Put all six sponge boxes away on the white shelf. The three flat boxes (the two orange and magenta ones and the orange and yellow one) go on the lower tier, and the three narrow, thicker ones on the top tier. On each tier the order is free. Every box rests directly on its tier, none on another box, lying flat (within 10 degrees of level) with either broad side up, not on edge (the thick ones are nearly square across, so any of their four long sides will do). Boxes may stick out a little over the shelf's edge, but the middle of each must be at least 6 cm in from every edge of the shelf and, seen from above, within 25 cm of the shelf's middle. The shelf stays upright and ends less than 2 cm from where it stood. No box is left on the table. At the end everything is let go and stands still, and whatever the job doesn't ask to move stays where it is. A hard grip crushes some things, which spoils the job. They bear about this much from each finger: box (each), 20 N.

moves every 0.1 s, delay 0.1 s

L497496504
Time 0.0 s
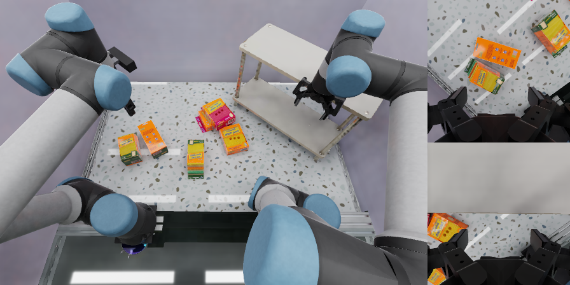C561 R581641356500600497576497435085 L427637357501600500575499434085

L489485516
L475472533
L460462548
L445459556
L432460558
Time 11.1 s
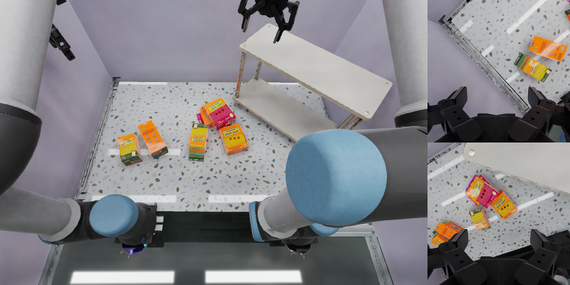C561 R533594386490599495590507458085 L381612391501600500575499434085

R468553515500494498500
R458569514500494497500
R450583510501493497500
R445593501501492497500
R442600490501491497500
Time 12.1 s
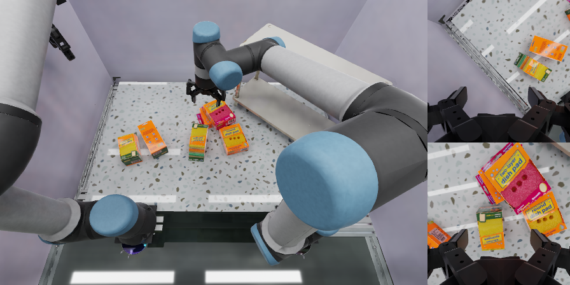C561 R492666379498600498598502482085 L381612391501600500575499434085

R478562456501494498500
R486547464501496498500
R492529477
R497514489
R499505497
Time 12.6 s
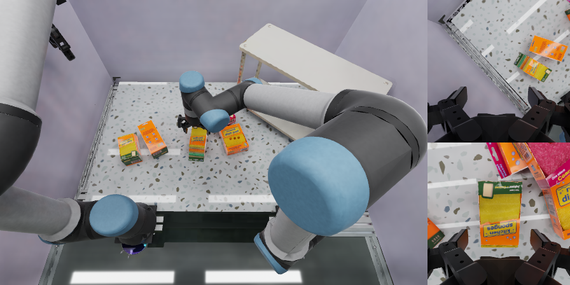C561 R484688363500600500600500490085 L381612391501600500575499434085

R501503499
R501502499
hold
hold
hold
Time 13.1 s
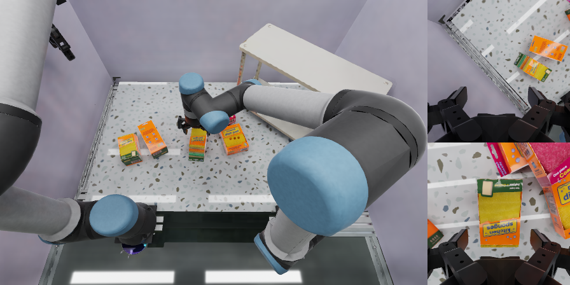C561 R484689362500600500599500490085 L381612391501600500575499434085

R499519501
R500553501
R501566500
R502543499
R501512500
hold
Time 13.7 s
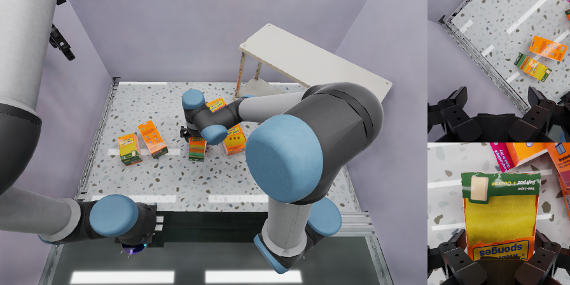C561 R484707362500600500599500489085 L381612391501600500575499434085

hold
hold
R500499500500500500478
R500499500500500500478
R500499500500500500479
R500499501500500500493
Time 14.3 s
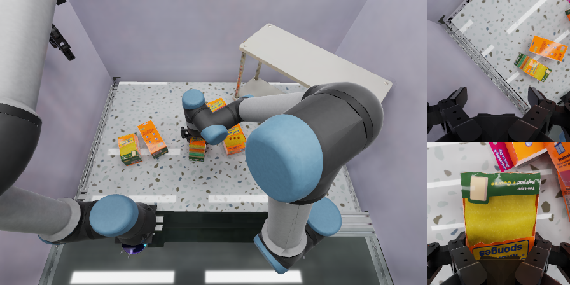C561 R484707362500600500599500489067 L381612391501600500575499434085

R500494500
R500490500
R499485500
R499484501
R499482501
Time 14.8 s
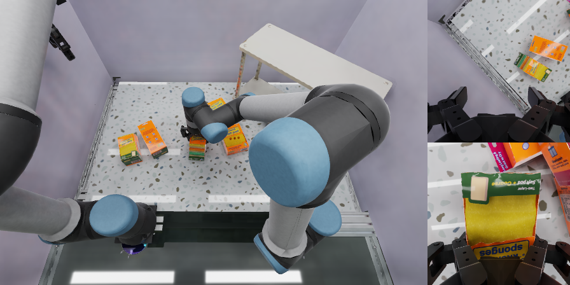C561 R484703362501600500599499489063 L381612391501600500575499434085

R499482501
R499482501
R499488501
R499494500
hold
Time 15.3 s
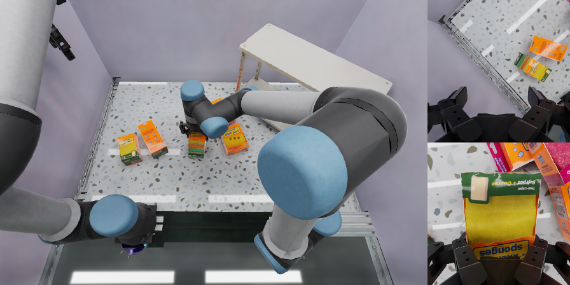C561 R484697362501600500599499489063 L381612391501600500575499434085

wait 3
R500496502
R499486508501502500500
R499470517501504501500
R500452526501507501500
R502436531502509501500
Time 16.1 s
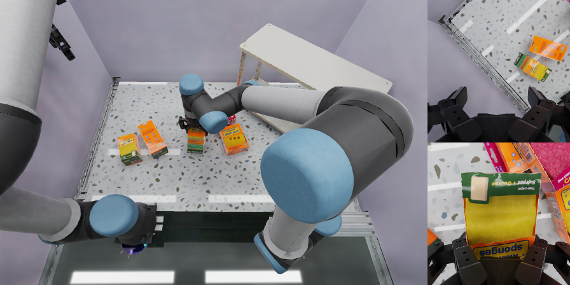C561 R484690366500600501599500486063 L381612391501600500575499434085

R505421532502511501500
R510409530503513501500
R516399525502514502500
R522393518503515502500
R527389508502514502500
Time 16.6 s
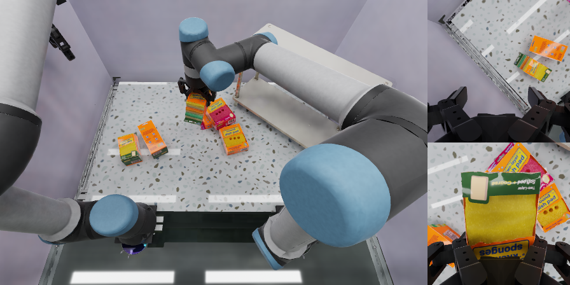C561 R487656378499600504596502471063 L381612391501600500575499434085

R532389498503514502500
R535393488502514502500
R536400480503514502500
R534411474502513501500
R531424471502511501500
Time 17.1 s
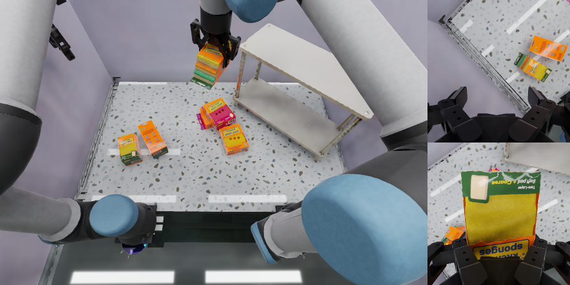C561 R503602375497600508586507449063 L381612391501600500575499434085

R527439472501509501500
R521456477501507501500
R513474485501504501500
R505489494
R501498499
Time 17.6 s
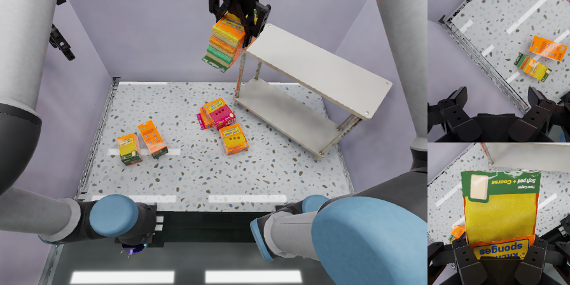C561 R513579365497599511580509440063 L381612391501600500575499434085

R500500501
hold
hold
R500502501
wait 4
R504503505
R517510518499501499500
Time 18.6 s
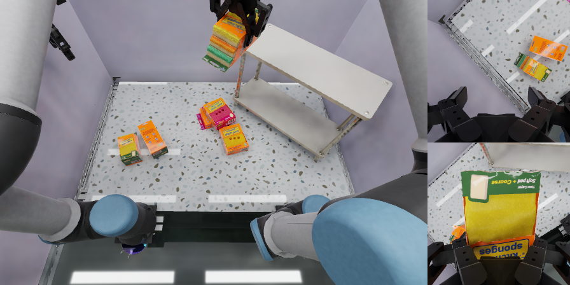C561 R513579365497599511580509440063 L381612391501600500575499434085

R537520534498501498500
R559530548497501497500
R579538554497501498500
R596544554497502498500
R609549547496502498500
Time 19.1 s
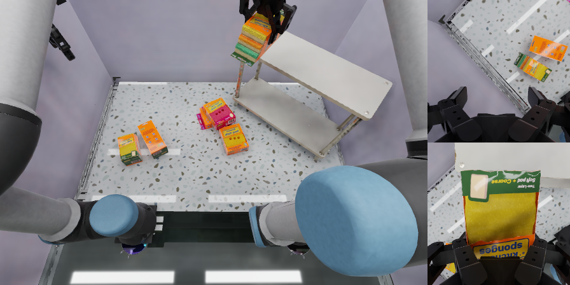C561 R536590383500600508578505438063 L381612391501600500575499434085

R615550536496502499500
R615549522496502500500
R607545510496501500500
R592540500496501500500
R571531496
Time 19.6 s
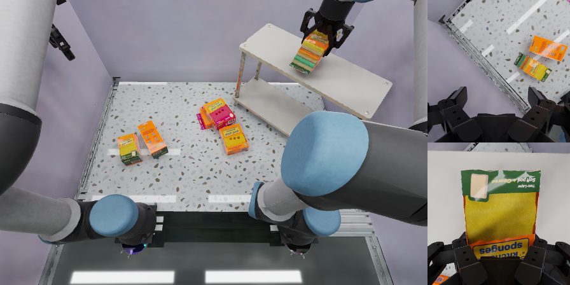C561 R582610395501600502576501435063 L381612391501600500575499434085

R544520495
R519509498
R504503499
hold
hold
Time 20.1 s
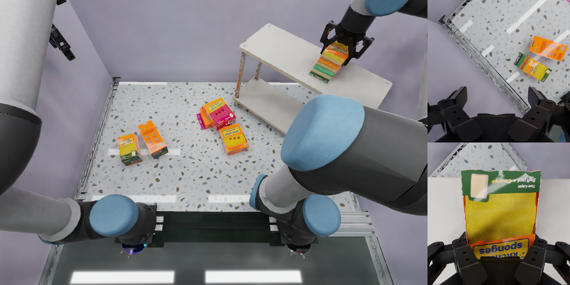C561 R601618394501600500575500434063 L381612391501600500575499434085

hold
R500501500500500501522
R500500500500500501522
R500500500500500500521
R500500500499500500510
hold
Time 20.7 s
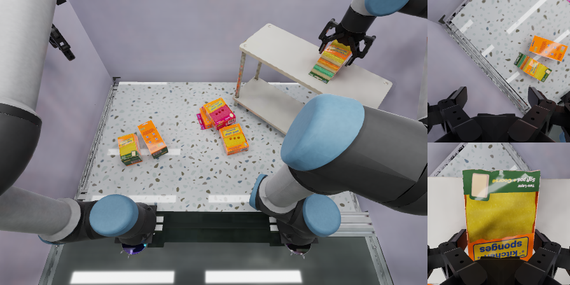C561 R601618394500600500575500434085 L381612391501600500575499434085

hold
hold
hold
R487484487501498499500
R458453456502494499500
R433429423504491498500
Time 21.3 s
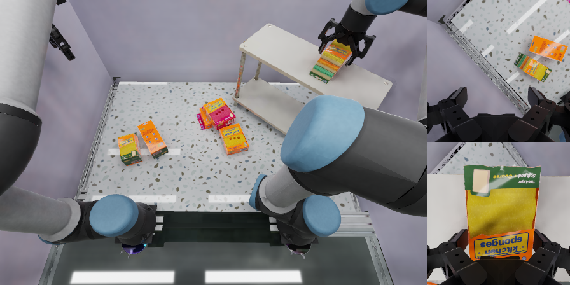C561 R599615391500600500576500435085 L381612391501600500575499434085

R438436424504491498500
R467467457503495498500
R491490488
hold
hold
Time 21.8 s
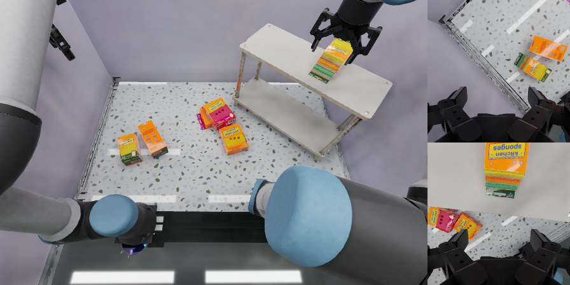C561 R581597370502600504582500442085 L381612391501600500575499434085

hold
R497501503500499500500
R490506514500495500500
R477515529499490500500
R460526545499485500500
R441536554499481501500
R420546559499477501500
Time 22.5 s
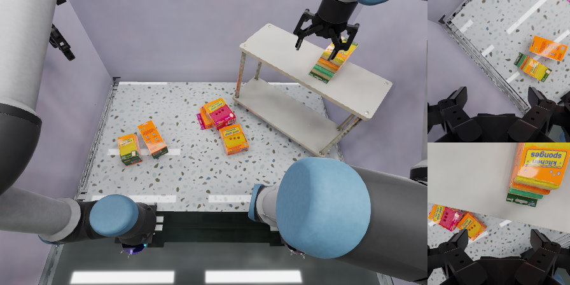C561 R571603381502600503589500454085 L381612391501600500575499434085

R399557556499474501500
R379568547499472500500
R362577532499471500500
R407552515499481500500
R401556501499481500500
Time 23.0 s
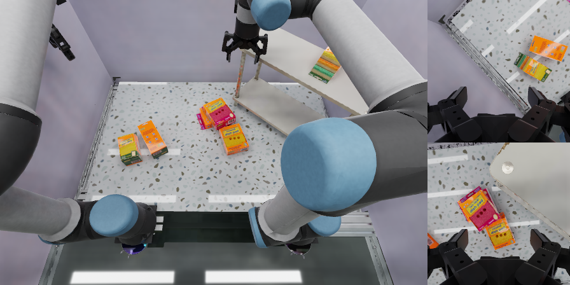C561 R521631402500600502600500494085 L381612391501600500575499434085

R386567486499479500500
R399560486499481500500
R405559473499482500500
R399566458499480499500
R411558461499483499500
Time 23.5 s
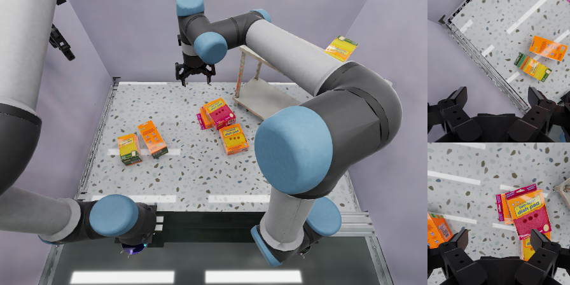C561 R478656395499600501597500523085 L381612391501600500575499434085

R424554455500485500500
R428554449500485500500
R415567432499482500500
R439552444499487499500
R464533464499492500500
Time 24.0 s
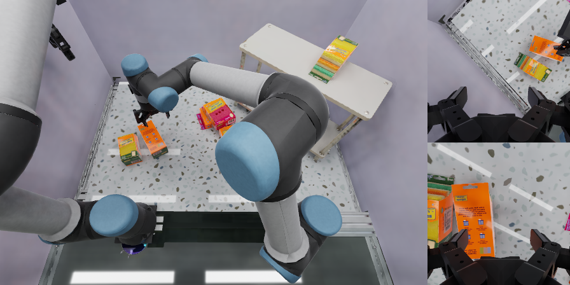C561 R440683370500600500587500549085 L381612391501600500575499434085

R485516484500496500500
R497506497
R500503500
R500502500
R500503499
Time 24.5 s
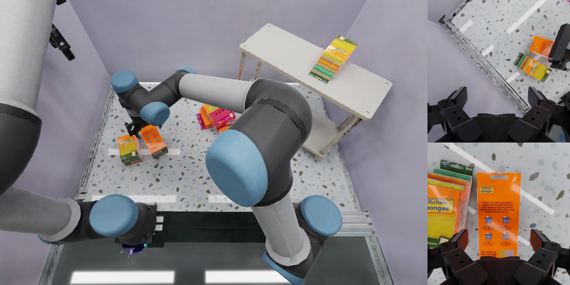C561 R433688364500600500585500553085 L381612391501600500575499434085

R500502499
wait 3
R498519501
R497552502500501500500
R498565502
R500543500
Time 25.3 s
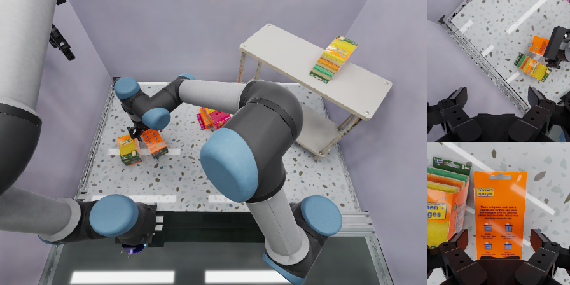C561 R433699365500600500585500553085 L381612391501600500575499434085

R500513500
hold
hold
hold
R500500500500500500481
R500500500500500500481
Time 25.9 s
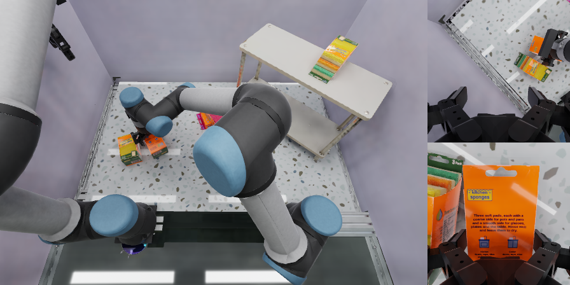C561 R433706365500600500585500553085 L381612391501600500575499434085

R500499500500500500481
R500499500500500500495
R500495500
R500490500
R500484500
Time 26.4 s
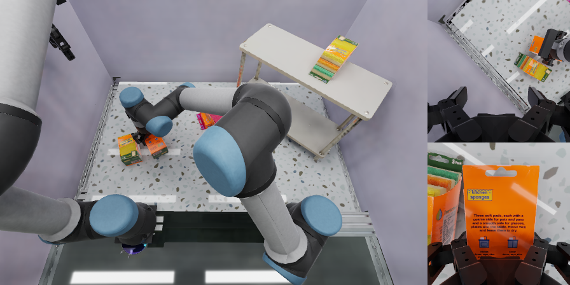C561 R433706364500600500585500553066 L381612391501600500575499434085

R499481501
R499479501
R499478501
R499478501
R499484501
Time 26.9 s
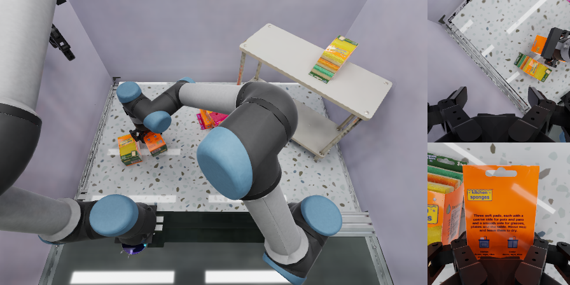C561 R433700364500600500585500553066 L381612391501600500575499434085

R499490501
R499494501
R499494501
R499494501
R499496501
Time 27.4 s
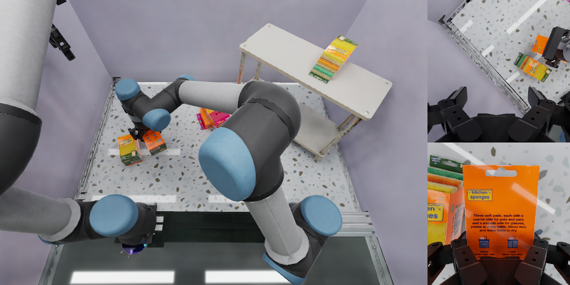C561 R433697364500600500585500553066 L381612391501600500575499434085

R499498500
R500498500
hold
hold
hold
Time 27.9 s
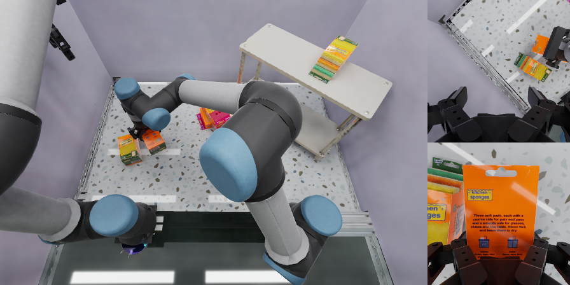C561 R433696364500600500585500553066 L381612391501600500575499434085

hold
R506492508500503500500
R521468530500509500500
R547433559500518501500
R576399581500526503500
R558426557501519503500
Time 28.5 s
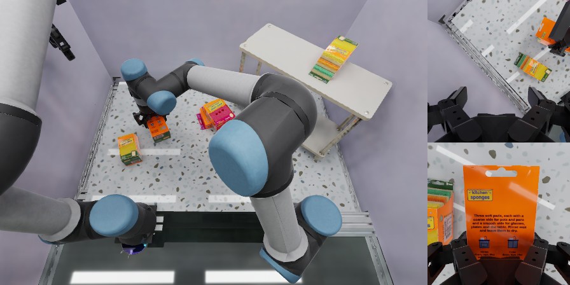C561 R443681378499600500592501540066 L381612391501600500575499434085

R575414555501522503500
R600395552501528503500
R589407545501525502500
R595408527501525502500
R607402512501527503500
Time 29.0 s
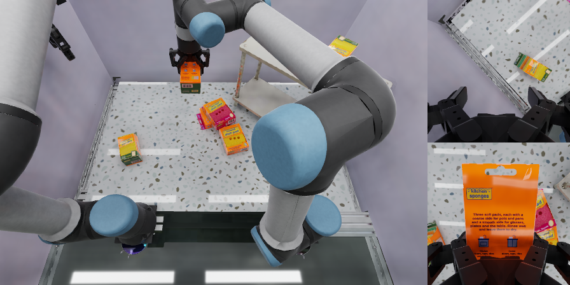C561 R481640401496600502600504504066 L381612391501600500575499434085

R594414510502524503500
R583426494502522502500
R578432483501522502500
R589422476502525502500
R553453480501516502500
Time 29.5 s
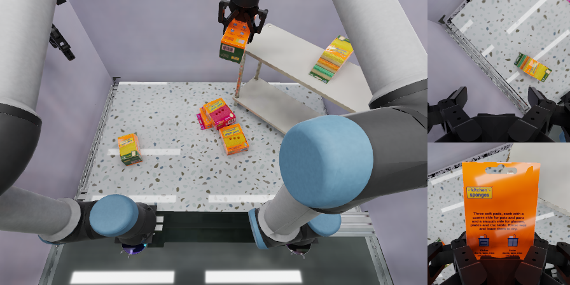C561 R524601400494600506594508466066 L381612391501600500575499434085

R523479491501507500500
R506495498
hold
hold
hold
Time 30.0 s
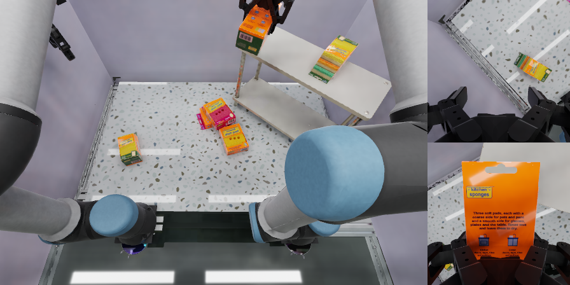C561 R533593396494599508590509457066 L381612391501600500575499434085

hold
R513508509499503500500
R545526525498508498500
R587549540495515497500
R615564542494519496500
R616564531493519497500
R585547516495513497500
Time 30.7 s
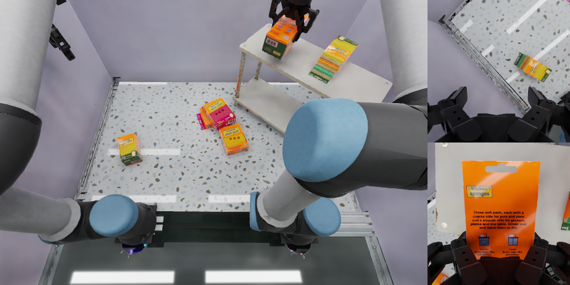C561 R564609409498600504580503440066 L381612391501600500575499434085

R542525506497506499500
R511509502
R500503501
R500503501
R501503501
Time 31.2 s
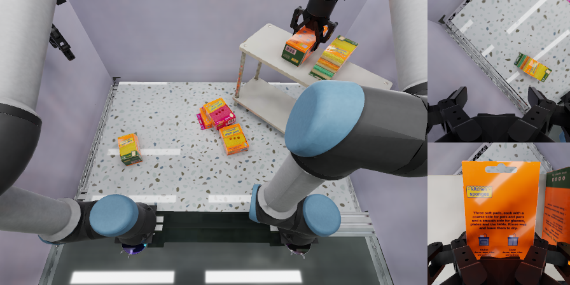C561 R580617411500600501574500433066 L381612391501600500575499434085

R500502500
hold
hold
hold
R500500500500500500519
R500500500500500500519
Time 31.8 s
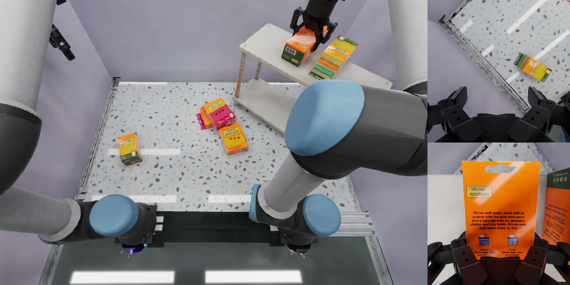C561 R580618411500600500575500433066 L381612391501600500575499434085

R500500500500500500519
R500500500500500500508
hold
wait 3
R483488482500499500500
R453467448502497500500
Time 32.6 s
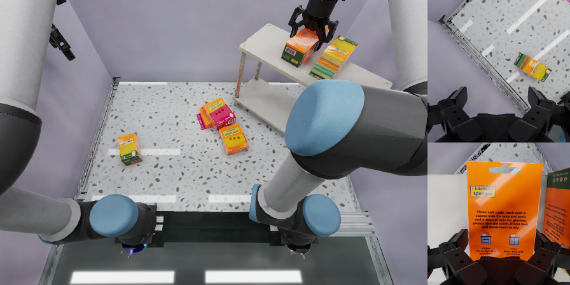C561 R579618411500600500575500434085 L381612391501600500575499434085

R442459432503497499500
R463473454503499499500
R489491484
hold
R500498499
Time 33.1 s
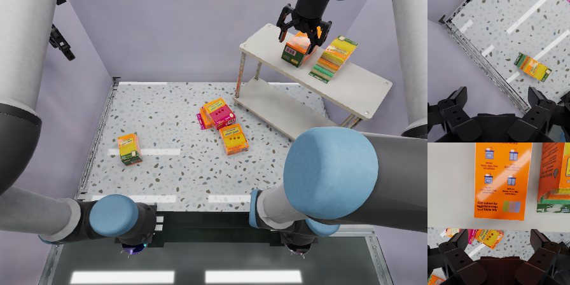C561 R565607394501600503577501436085 L381612391501600500575499434085

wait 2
R495501502500499500500
R483506509500496500500
R464514520500491500500
R443523530500487500500
R421532535499483500500
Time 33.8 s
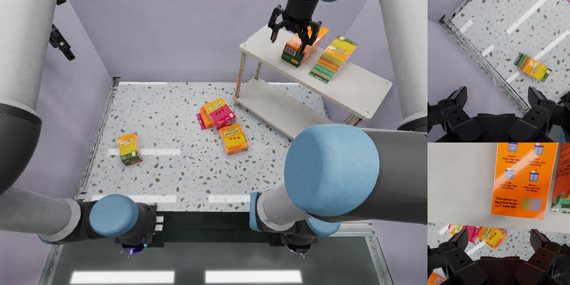C561 R556611398501600503581501441085 L381612391501600500575499434085

R400541534499480500500
R380550527499477500500
R363559515500476500500
R408540505500484500500
R402545494500484500500
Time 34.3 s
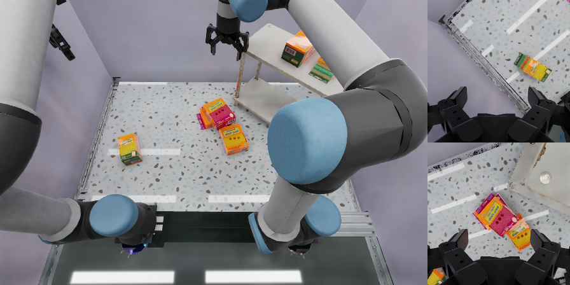C561 R507631409500600502596501471085 L381612391501600500575499434085

R384555480499481500500
R397549481499483500500
R399551467500483500500
R391559452500481500500
R405552456500484500500
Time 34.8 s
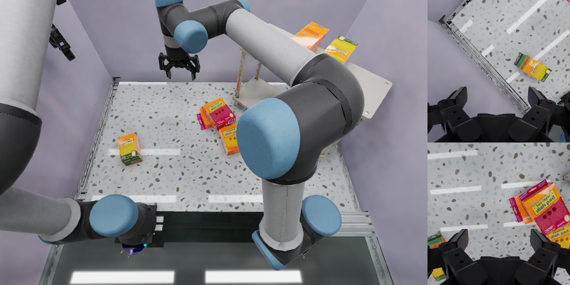C561 R463652399500600501600500496085 L381612391501600500575499434085

R415550449500485500500
R415554437500485500500
R426547444500486500500
R441542446500489499500
R448540447500489500500
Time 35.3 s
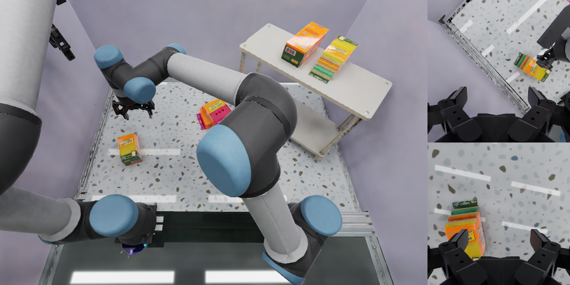C561 R424676374500600500598500521085 L381612391501600500575499434085

R441546436500488499500
R466529460500492500500
R484514482500497500500
R496505497
R499503500
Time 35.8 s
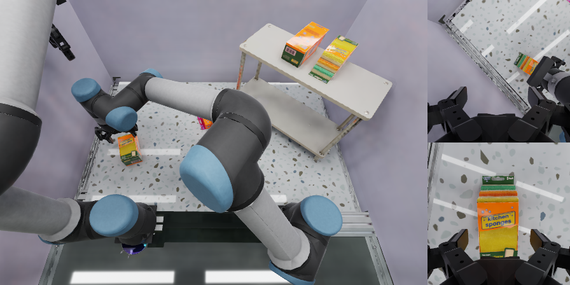C561 R408688356500600501595500532085 L381612391501600500575499434085

R499503500
R499503500
hold
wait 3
R499518501
R498551503
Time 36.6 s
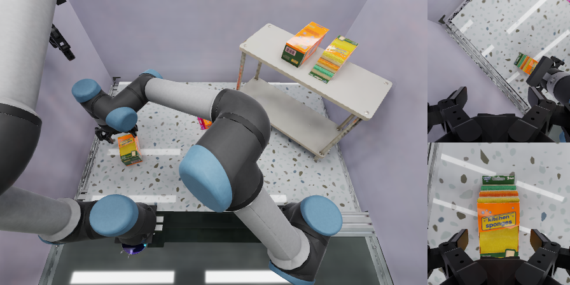C561 R407689356500600500595500532085 L381612391501600500575499434085

R498565503500499500500
R500543501
R501514500
hold
hold
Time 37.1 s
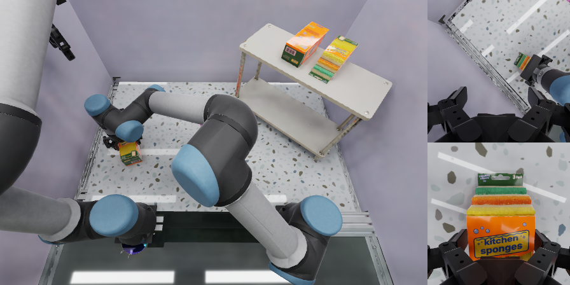C561 R407706356500600501595500533085 L381612391501600500575499434085

hold
R501500500500500499480
R501499500500500500480
R501499500500500500480
R501500500500500500494
R500494500
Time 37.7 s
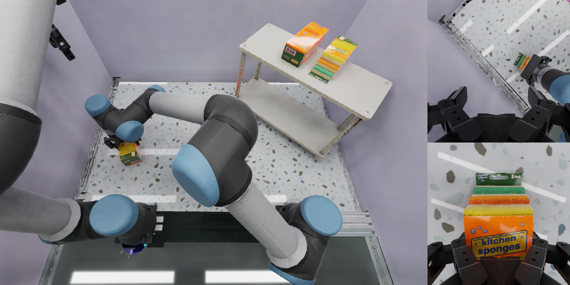C561 R407706356500600500594500533065 L381612391501600500575499434085

R500489500
R500485500
R499482500
R499479501
R499478501
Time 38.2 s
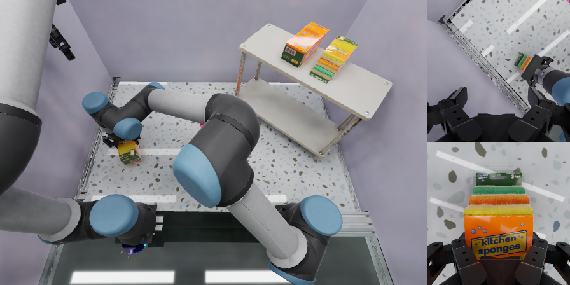C561 R407703356501600500594499533064 L381612391501600500575499434085

R499478501
R499484501
R499489501
R499494500
R499494500
